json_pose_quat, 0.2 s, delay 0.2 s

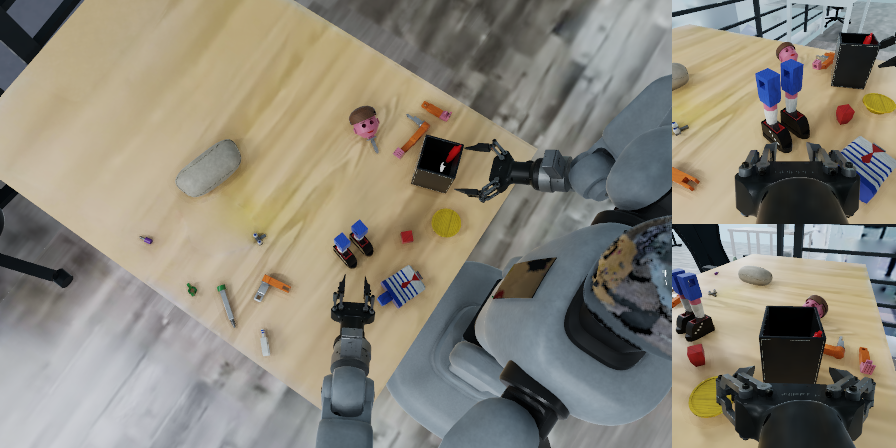R 271 -252 75, 82 27 -50, 31 -95 0, 101. L 327 97 69, 41 -70 -59, -86 -50 0, 43. Camera 251 250 1356, 14 -18 -97, -82 -57 -1
{"right": {"position": [0.271, -0.252, 0.075], "rotation": [0.080, -0.856, -0.137, -0.492], "gripper": 0.101}, "left": {"position": [0.327, 0.097, 0.069], "rotation": [0.225, 0.772, -0.444, 0.395], "gripper": 0.043}}

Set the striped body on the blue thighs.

{"right": {"position": [0.290, -0.245, 0.066], "rotation": [0.082, -0.855, -0.138, -0.493], "gripper": 0.102}, "left": {"rotation": [0.225, 0.772, -0.445, 0.395]}}
